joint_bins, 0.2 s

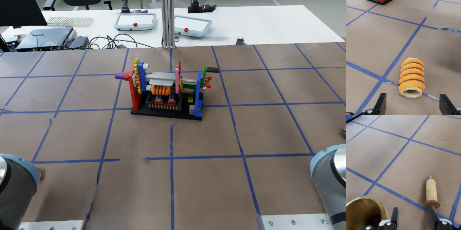R joints -6 -96 127 -89 -57 -136, 244 -656 152, 56 39 -73, 51 -86 -6, 42. L joints -1 -92 -137 -89 70 163, 225 521 70, 33 -70 -64, -90 -43 0, 71. Camera -16 -11 612, 65 0 -76, -2 -100 -2

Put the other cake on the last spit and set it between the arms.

123 137 132 107 128 132 121 128 128 128 128 128 128 209
